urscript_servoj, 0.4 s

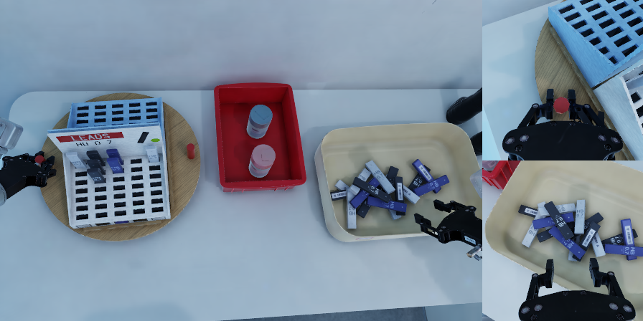R joints 35 71 -39 -113 79 52 -6, 468 -244 140, 55 33 -77, 50 -86 0, 46. L joints -84 50 126 -33 -94 3 -45, 602 514 75, 68 -30 -67, -41 -91 0, 17. Camera 300 203 868, 35 -10 -93, -3 -99 10
servoj([0.6062, 1.2454, -0.6851, -1.9741, 1.3742, 0.9011, -0.1126]) # right
rq_move(87) # right
servoj([-1.4734, 0.8808, 2.2007, -0.5756, -1.6326, 0.0549, -0.7768]) # left
rq_move(193) # left

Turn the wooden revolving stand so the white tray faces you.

servoj([0.6073, 1.2459, -0.6866, -1.9741, 1.3748, 0.9001, -0.1126]) # right
rq_move(91) # right
servoj([-1.4666, 0.8776, 2.1985, -0.5586, -1.6302, 0.0491, -0.7948]) # left
rq_move(138) # left
